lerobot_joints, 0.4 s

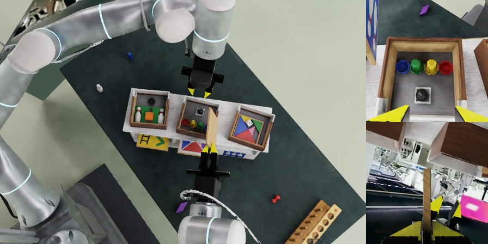R joints 36 -18 -31 117 109 55 9, 603 -133 285, 68 73 -3, -71 65 -28, 6. L joints -13 -62 -13 39 35 -16 112, 691 44 283, -28 -24 -93, -65 76 0, 36. Camera 362 -313 1533, 17 23 -96, 81 -59 0
{"right_j1.pos": 35.9, "right_j2.pos": -18.0, "right_j3.pos": -30.9, "right_j4.pos": 116.8, "right_j5.pos": 109.3, "right_j6.pos": 55.4, "right_j7.pos": 8.7, "right_grip.pos": 7, "left_j1.pos": -13.1, "left_j2.pos": -62.4, "left_j3.pos": -13.4, "left_j4.pos": 38.6, "left_j5.pos": 34.8, "left_j6.pos": -15.6, "left_j7.pos": 112.2, "left_grip.pos": 42}

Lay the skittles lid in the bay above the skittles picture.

{"right_j1.pos": 31.2, "right_j2.pos": -12.0, "right_j3.pos": -31.3, "right_j4.pos": 118.8, "right_j5.pos": 104.0, "right_j6.pos": 52.5, "right_j7.pos": 51.0, "right_grip.pos": 0, "left_j1.pos": -13.1, "left_j2.pos": -62.4, "left_j3.pos": -13.4, "left_j4.pos": 38.6, "left_j5.pos": 34.8, "left_j6.pos": -15.6, "left_j7.pos": 112.2, "left_grip.pos": 43}
